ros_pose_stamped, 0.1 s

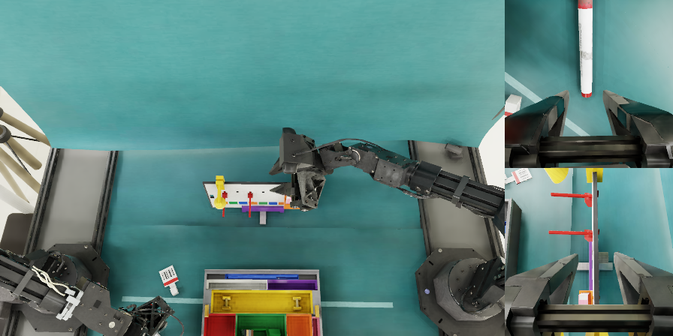R 204 -30 212, 3 71 -70, 100 0 4, 35. L -99 248 52, -1 -2 -100, -73 69 -1, 34. Camera -147 -4 1031, 42 3 -91, 2 -100 -2
right_pose: {position: {x: 0.2043, y: -0.0302, z: 0.2117}, orientation: {x: -0.647, y: -0.658, z: -0.286, w: 0.258}}
right_gripper: {position: 0.0353}
left_pose: {position: {x: -0.0985, y: 0.2479, z: 0.0518}, orientation: {x: 0.396, y: -0.918, z: 0.006, w: 0.006}}
left_gripper: {position: 0.0336}

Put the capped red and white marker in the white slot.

right_pose: {position: {x: 0.2045, y: -0.0304, z: 0.2117}, orientation: {x: -0.647, y: -0.658, z: -0.286, w: 0.258}}
right_gripper: {position: 0.0362}
left_pose: {position: {x: -0.0976, y: 0.2487, z: 0.0276}, orientation: {x: 0.397, y: -0.918, z: 0.002, w: 0.004}}
left_gripper: {position: 0.0282}
